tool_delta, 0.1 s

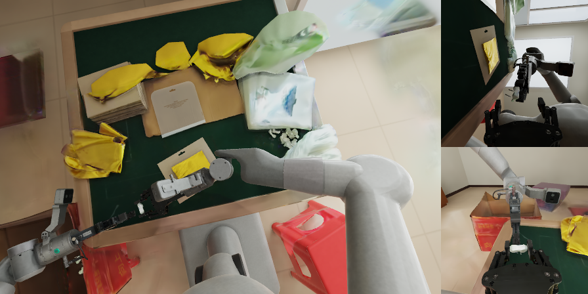R -229 581 -66, -90 15 -42, -42 0 91, 32. L -275 579 -90, 90 14 41, 13 -99 6, 70. Camera 703, -1 98 19, 100 1 0

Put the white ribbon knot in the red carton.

R500501507500500500468 L501501506500500500501
